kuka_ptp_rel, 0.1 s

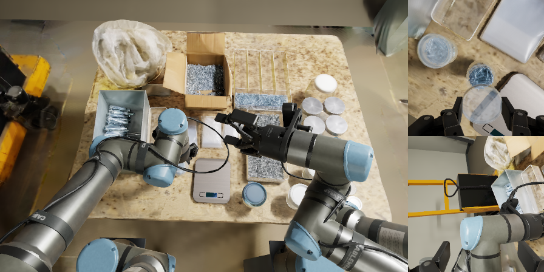R joints -33 -51 -141 -7 98 88, 299 -20 430, 42 85 -33, -14 -29 -95, 88. L joints -101 -80 -133 -60 90 -46, 317 101 112, 0 0 -100, 57 -82 0, 54. Camera -14 20 1003, 45 0 -89, 2 -100 1

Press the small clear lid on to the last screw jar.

L: PTP_REL {A1 -0.06, A2 0.02, A3 -0.01, A4 -0.07, A5 0.01, A6 -0.05}
L: GRIP(14.0)
